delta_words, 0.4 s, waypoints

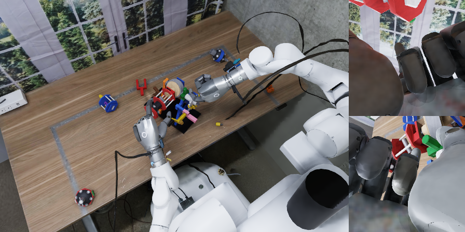R 81 821 604, -67 37 64, 67 -7 74, 30, tips -59 -134 236, -57 -173 236, -24 -130 145, -1 -129 144, 15 -131 138. L -58 847 515, 20 36 91, -79 -49 37, 72, tips -66 127 223, -68 214 222, -26 152 124, -7 162 127, 13 158 114. Camera 1093, 0 87 50, 100 0 0

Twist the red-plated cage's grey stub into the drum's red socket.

R right 0 tipaway 0 open 2t500500500i500501500r500500500l500500500 L left 24 down 15 near 6 tipnear 2 cw 7 tipright 24 open 16t497492498i496509498
